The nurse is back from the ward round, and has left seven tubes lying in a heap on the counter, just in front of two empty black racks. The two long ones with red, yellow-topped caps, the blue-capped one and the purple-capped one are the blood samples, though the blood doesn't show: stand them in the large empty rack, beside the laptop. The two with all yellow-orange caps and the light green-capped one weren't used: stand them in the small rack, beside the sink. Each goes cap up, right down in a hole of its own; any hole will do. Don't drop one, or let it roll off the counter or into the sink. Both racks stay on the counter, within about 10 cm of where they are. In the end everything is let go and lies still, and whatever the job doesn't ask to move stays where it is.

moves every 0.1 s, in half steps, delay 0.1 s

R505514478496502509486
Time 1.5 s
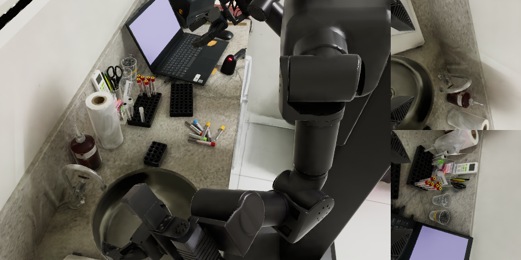C548 R489675523419558492490500599103e608665491 L453675335431558544555501584103e559670352

R509528459490502517486
R524548445480510509475e579462436
R530550445480518501481e587448475
R528540454485514497489
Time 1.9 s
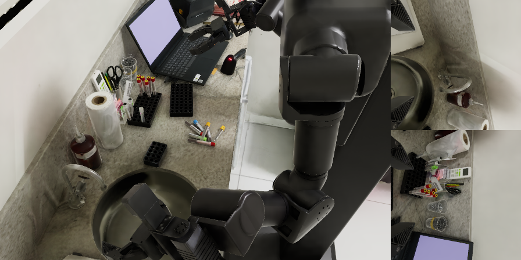C548 R489678516413549491493506600088e615662481 L453675335431558544555501584103e559670352

R525536451482514492484
R524534447476522487487
R526532444473522484476e531474501
R527530448473522484482e523480503
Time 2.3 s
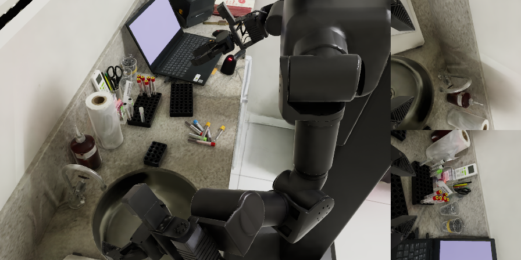C548 R494686505415553496510523597065e626655478 L453675335431558544555501584103e559670352

R525528459477522483475
R523526458475520483483
R519520460475522483476e505496505
R522524464475522483483e506494509
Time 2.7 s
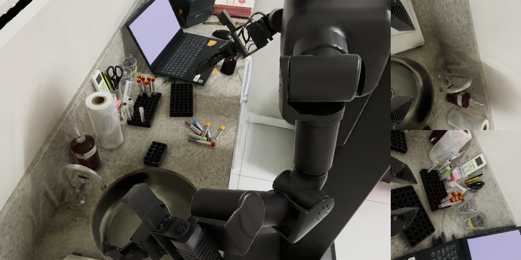C548 R499691496422562499529538588039e628653477 L453675335431558544555501584103e559670352

R522524464475520483489
R522526464475520481500
R516522465473522484500e500500502
R515520468473522484500e504496507
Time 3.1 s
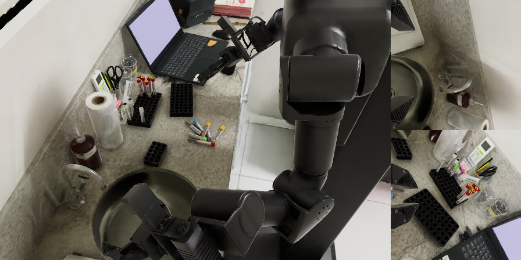C548 R503695489430571499547548574026e628653476 L453675335431558544555501584103e559670352

R520524464473520482500
R518522465473522484500
R517518467473524484500e506496499
R520520464473522484500e507494504
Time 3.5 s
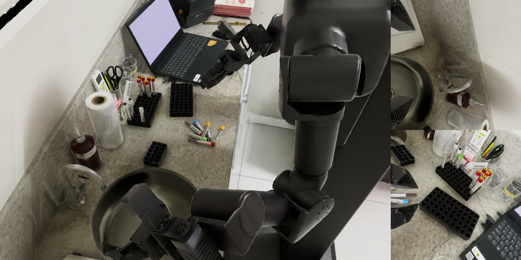C548 R506699482438578496564554555026e628652475 L453675335431558544555501584103e559670352

R518522465473520484500
R520522464473522484500
R517518469473524484500e502498500
R518520465473524484500e503498505
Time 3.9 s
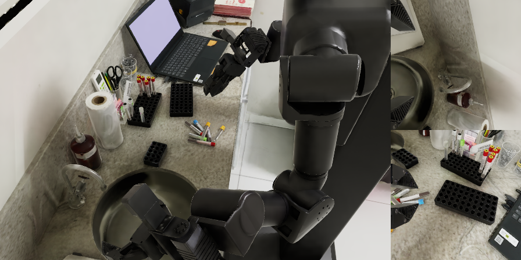C548 R510702476446584490578554533026e629652474 L453675335431558544555501584103e559670352

R519520467475522483500
R520520464475522481500
R517518469475524483500e498502500
R515518468475524483500e498502507
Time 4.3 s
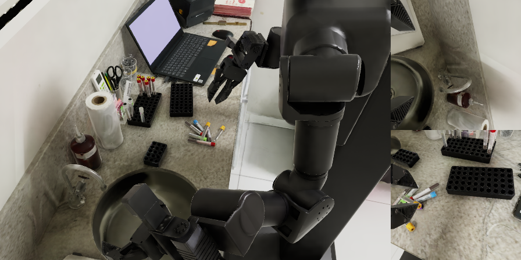C548 R514706471454587484588548509026e629652473 L453675335431558544555501584103e559670352

R517520467477524483500
R513518468477524483500
R513516470477526483500e490508502
R513516470477526483500e490510509
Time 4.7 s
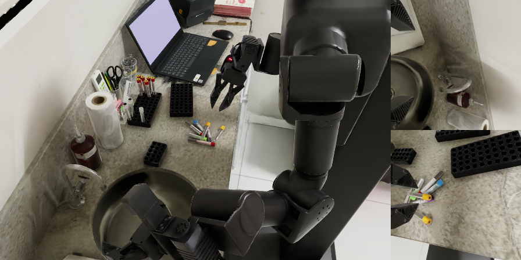C548 R517710465461589477592536485026e628652472 L453675335431558544555501584103e559670352

R515518468479522480500
R513518470481524480500
R508518473483526479500e472522505
R510518475485522479500e468526514
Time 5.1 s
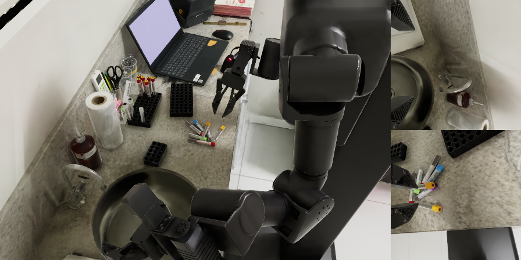C548 R520713460469590470591519463026e625655471 L453675335431558544555501584103e559670352

R502510483491512488500
R503508485493510487500
R505510486492512483500e471520509
R501508487493510487500e470522520
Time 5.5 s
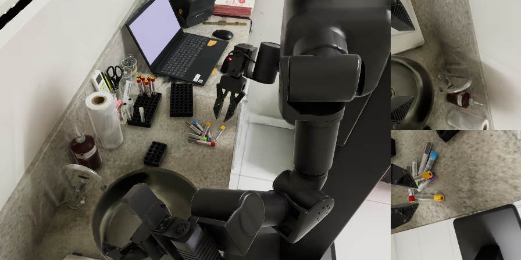C548 R522716457476591467588507453026e621658472 L453675335431558544555501584103e559670352

R499508494499504494500
R499512496
R501514498e493506541
R500512498e493508555
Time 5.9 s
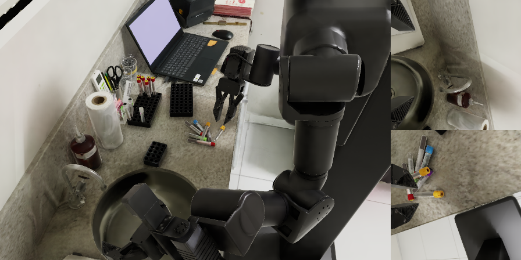C548 R522718456480592466586500449026e617661475 L453675335431558544555501584103e559670352

R499510502
R498506499
Re499500513
Re499500513
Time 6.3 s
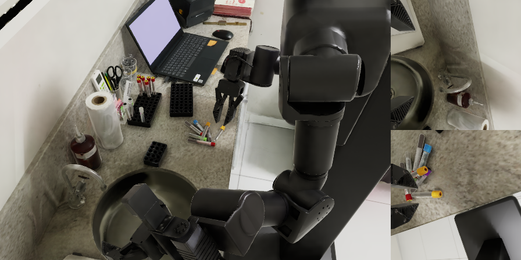C548 R522719456480592466586500449026e616662481 L453675335431558544555501584103e559670352

hold
hold
hold
R500512500
R498526500
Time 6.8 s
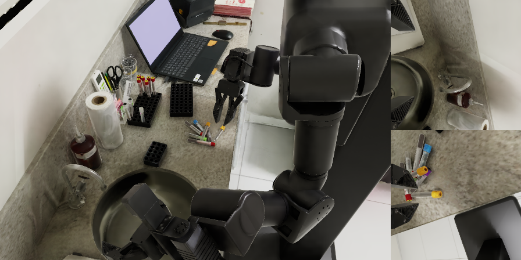C548 R521720456479592466586500449026e615662483 L453675335431558544555501584103e559670352

R499536504e492502537
R499540504e488504546
R498536500
R496530493
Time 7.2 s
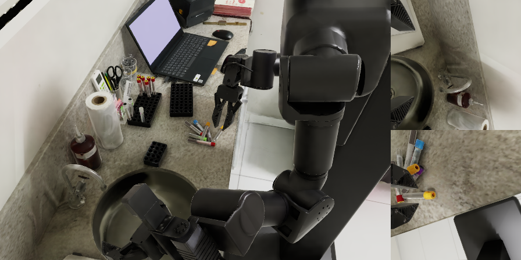C548 R521726456479592466586500449026e614662488 L453675335431558544555501584103e559670352

R496524491e484506527
R496518491e480506536
R496512499
R498506499
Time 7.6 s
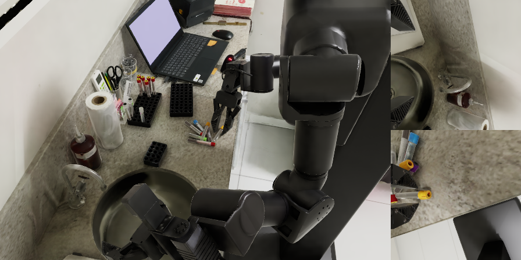C548 R520731454480592466586500449026e611663491 L453675335431558544555501584103e559670352

R500504500500500500489
R500502500500500500489e489500529
R500502500500500500476e486500534
R497496503500498502481
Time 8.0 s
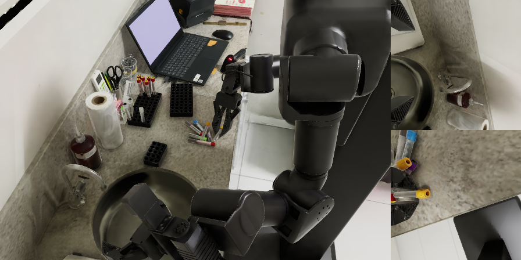C548 R520732454480592465586499449015e610663494 L453675335431558544555501584103e559670352

R500498500500500500489
R502500500500500498489
R502490500500500500489e489500523
R500480500e486500528
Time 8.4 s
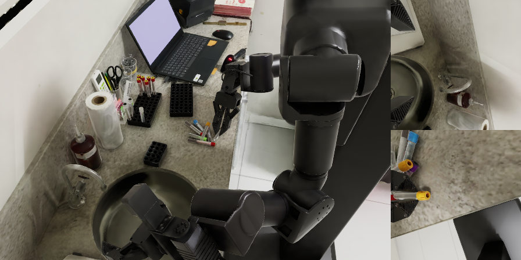C548 R520732454480592466586500449011e609663495 L453675335431558544555501584103e559670352

R498462500
R498450499
R498444499
R497442497
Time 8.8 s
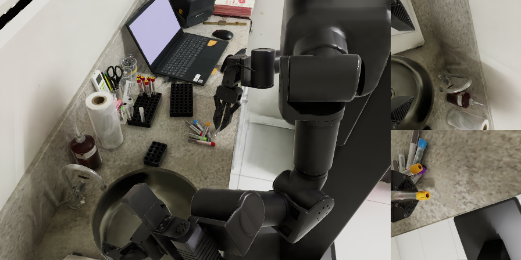C548 R520724454480592466586500449011e607664499 L453675335431558544555501584103e559670352

R497464497e475502523
R497486497e482500519
hold
hold
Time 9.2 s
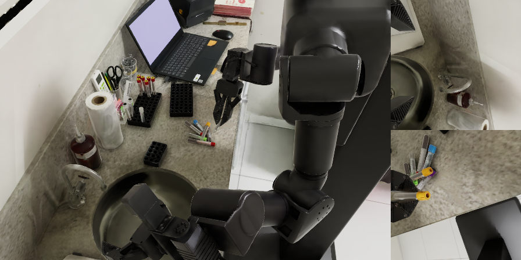C548 R520718454480592466586500449011e603664502 L453675335431558544555501584103e559670352

hold
hold
hold
hold
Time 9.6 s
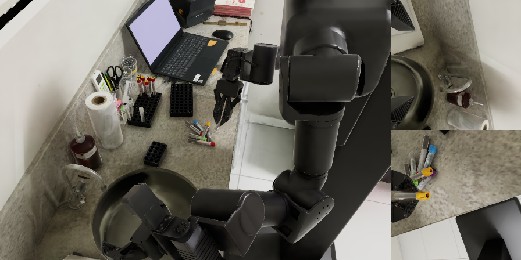C548 R520718454479592466586500449011e603664502 L453675335431558544555501584103e559670352

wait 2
R494498499506492507490
R487496499511482514490
R483494496515474519490
R481494496517474521490
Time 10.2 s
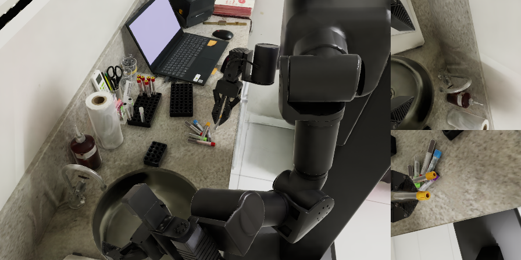C548 R518717454476592469590509456011e603663505 L453675335431558544555501584103e559670352

R481494496517472521490e482492535
R480494494519472520490e478492536
R477492497519472520490
R476494493519472518490
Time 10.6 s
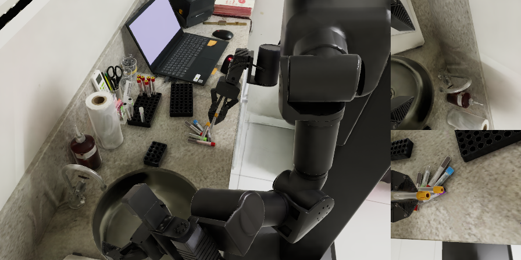C548 R513715453467591475593527476011e600662511 L453675335431558544555501584103e559670352

R473494498521472520490
R472494494521472520490
R472494494523472517490
R470492495523472517490
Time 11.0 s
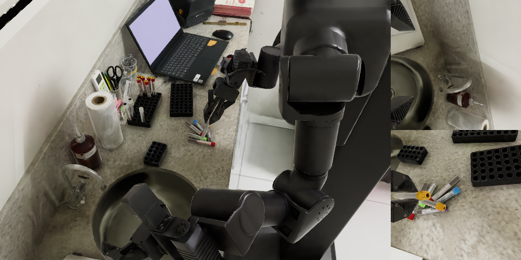C548 R508713452459589481591542500011e596661515 L453675335431558544555501584103e559670352

R466492494523474517490
R464492494523474517490
R463492490524474515490
R459492493527474516490
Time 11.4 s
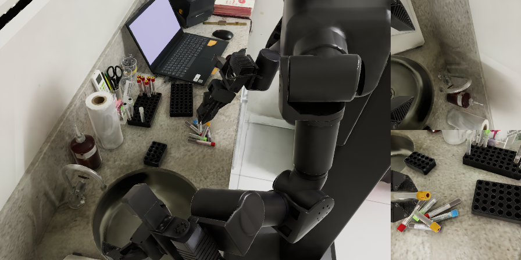C548 R502712451451586486584551521011e591661517 L453675335431558544555501584103e559670352

R455492490527476516490e471508492
R454492488527476516490e472510488
R452492487527478516490
R450492489528480516490
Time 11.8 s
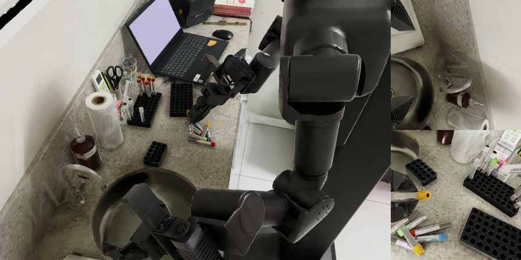C548 R492709449442581493570554548011e584663516 L453675335431558544555501584103e559670352

R450494487528480516490
R449494485530480515490
R449496485530482515490e467510475
R449496483530482515490e471512472
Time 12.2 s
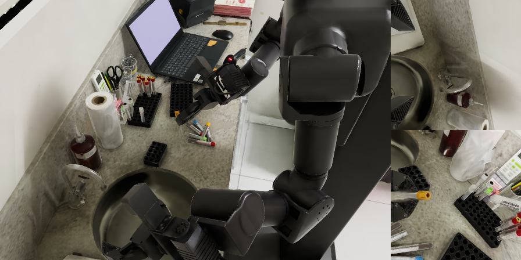C548 R482708446433575501555549568011e576664514 L453675335431558544555501584103e559670352

R452502487530484513490
R450502489530484515490
R456504486532482515490
R458506487532482515490
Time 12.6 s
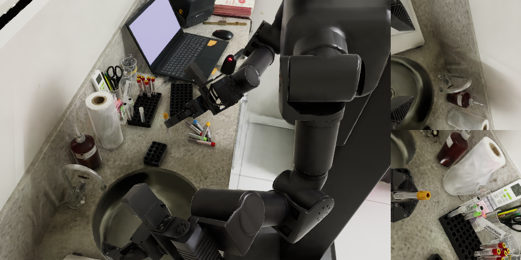C548 R472708444425566507541537583011e569665509 L453675335431558544555501584103e559670352

R460508487532484513490e482506476
R467510489531486511490e488508474
R482510494518492506490
R485510497518492506490
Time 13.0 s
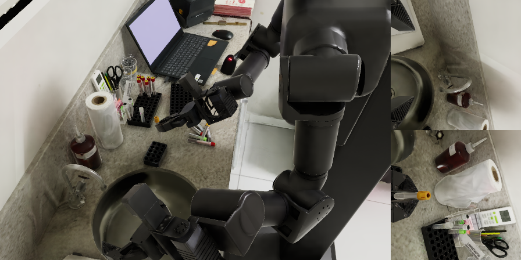C548 R466708441419557512529523593011e565666506 L453675335431558544555501584103e559670352

R483508496520492507490
R484508494518492506490
R488506495513492503490
R489506496513494503490e502504489
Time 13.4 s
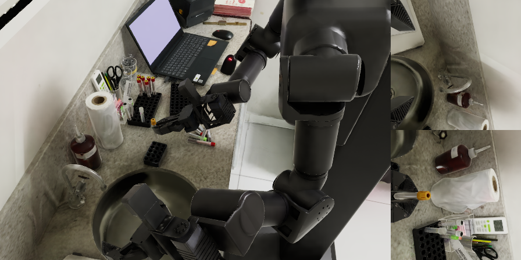C548 R462710441416552514523511597011e562666504 L453675335431558544555501584103e559670352

R489506498515494505490e503506487
R491512498513496503490
R491510498514494505490
R495506497509496502490
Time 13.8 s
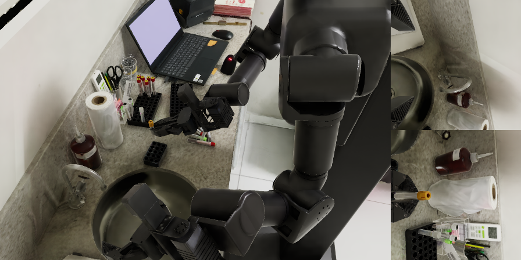C548 R460711440413547515518503598011e562666503 L453675335431558544555501584103e559670352

R498504500
hold
hold
hold
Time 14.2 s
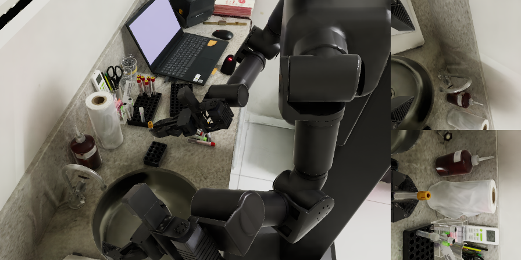C548 R460711440413547515517500599011e561666503 L453675335431558544555501584103e559670352

R500506500
R500510500
R502512500
R503514497
R503516497
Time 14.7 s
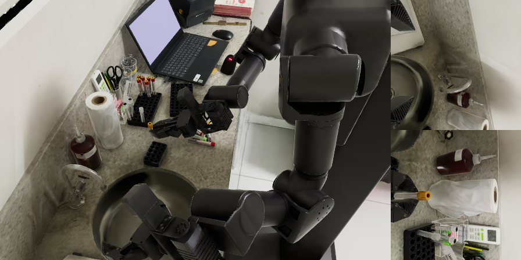C548 R459713440413546515517500598011e561666502 L453675335431558544555501584103e559670352

R503514497
R503512497
R503512497
R501514498
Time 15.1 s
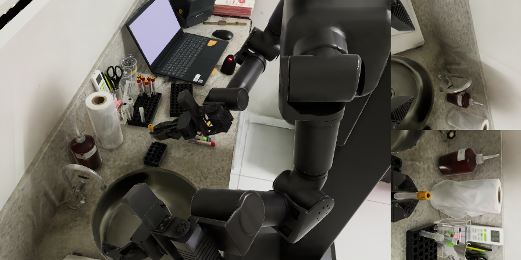C548 R460715440413546515517500598011e561667501 L453675335431558544555501584103e559670352

R501516498
R503514497
R503514497
R501514498
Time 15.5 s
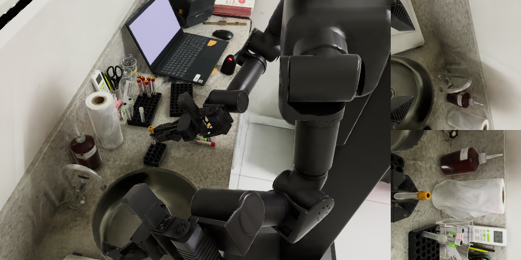C548 R460718440413546515517500598011e562667500 L453675335431558544555501584103e559670352

R501514498
R502514500
R503516497
R503516497
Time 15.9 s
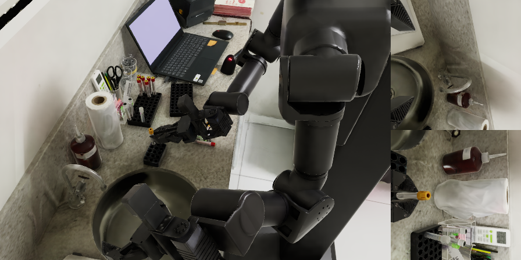C548 R459720440413547515517500598011e562667499 L453675335431558544555501584103e559670352

R503510497
R502504500
hold
hold
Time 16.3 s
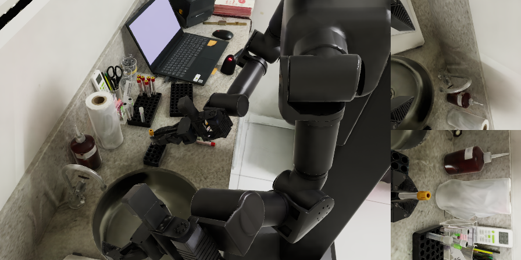C548 R459721440413546515517500598011e562668499 L453675335431558544555501584103e559670352

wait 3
R502502500500500502514
R502502500500500502513
R504502499500500500511
R501496498
R511496495
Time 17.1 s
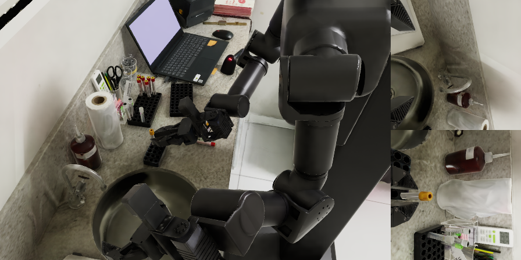C548 R460722440413546515517500598022e563668499 L453675335431558544555501584103e559670352

R524496496
R537490493
R546484493
R540486495487500497500
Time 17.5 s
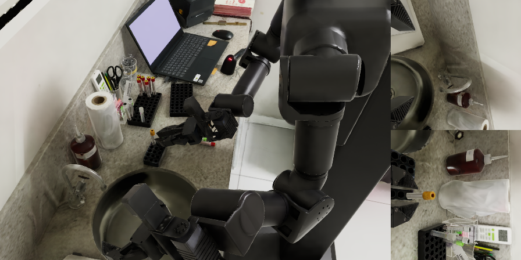C548 R465720439413546516518500598023e565668500 L453675335431558544555501584103e559670352

R531490499473500492500
R526486506467504489500
R527482508465508490500
R529484510464510488500
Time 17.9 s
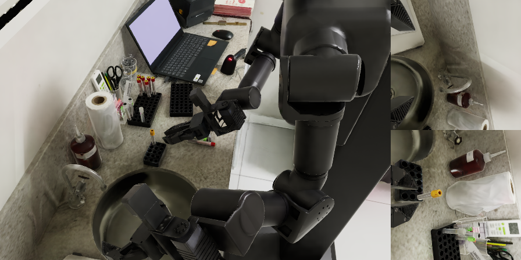C548 R471718438415553508518514597023e570667505 L453675335431558544555501584103e559670352

R532486513466512488500
R533484517468516487500e547496516
R535486518467516483500e548496511
R534488521469518481500
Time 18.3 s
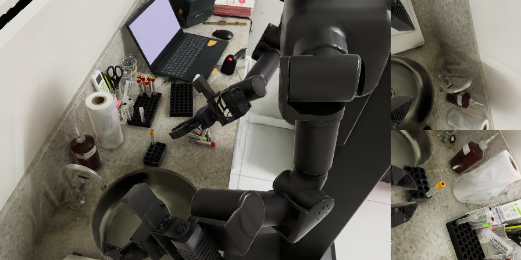C548 R478716439421562501529535589023e577666509 L453675335431558544555501584103e559670352

R531486526473520482500
R533488525473520480500
R533488527475520479500
R530488530476522479500
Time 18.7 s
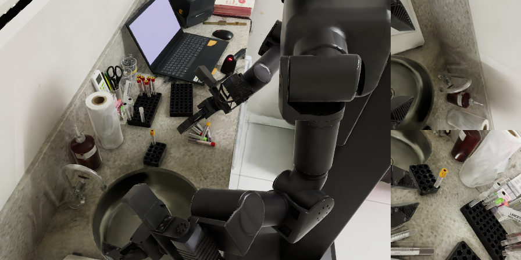C548 R485714443431573495546548575023e584665511 L453675335431558544555501584103e559670352

R529490526476522477500
R529492526476520477500
R527490528476520479500e531494501
R525492529478522476500e530496497
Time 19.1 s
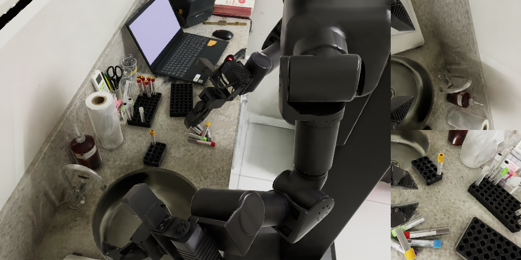C548 R492712448445583489566550556023e589663514 L453675335431558544555501584103e559670352

R527494526477522475500
R523492525478522476500
R521494526480522478500
R520496524480524478500
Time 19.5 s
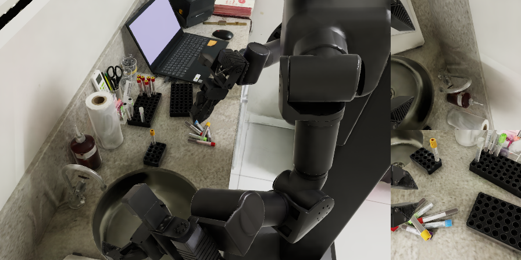C548 R498711452459590482581544537023e593663514 L453675335431558544555501584103e559670352

R520498522478524476500
R519498520478524476500
R517498521480526478500
R516500515480528478500
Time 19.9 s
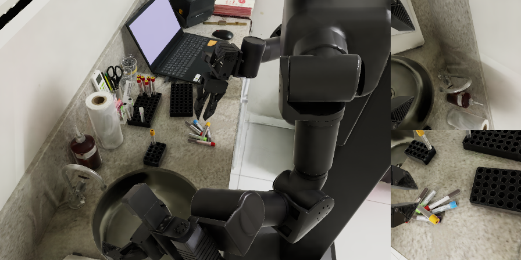C548 R503711455471592474592535520023e595662513 L453675335431558544555501584103e559670352

R515502513482528478500
R513502511483528479500e492502500
R512504507483530479500e485500506
R506502507487530480500
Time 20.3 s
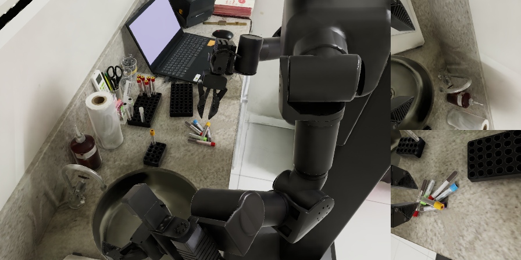C548 R507712456480592466598520497023e596663511 L453675335431558544555501584103e559670352

R506502501489530480500
R503506497491530481500
R501506496491528481500e461504507
R499508496495516489500e463496527
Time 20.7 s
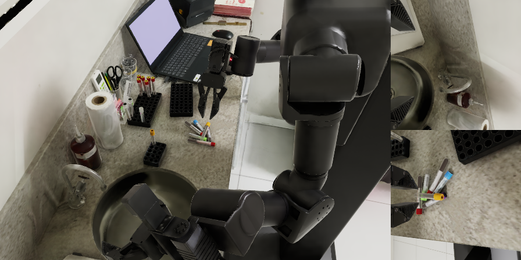C548 R509713456486591461596502472023e593665507 L453675335431558544555501584103e559670352

R493508506
R499512502
R500514502e490490525
R500512502e485488532
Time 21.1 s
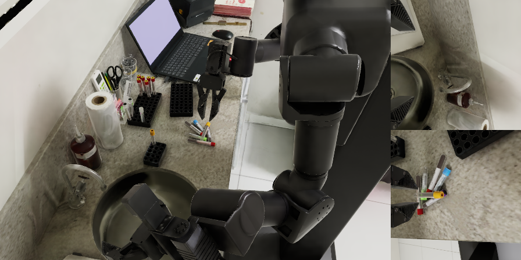C548 R508715456487591460595499468023e588665510 L453675335431558544555501584103e559670352

R498504507
R497500503
hold
hold
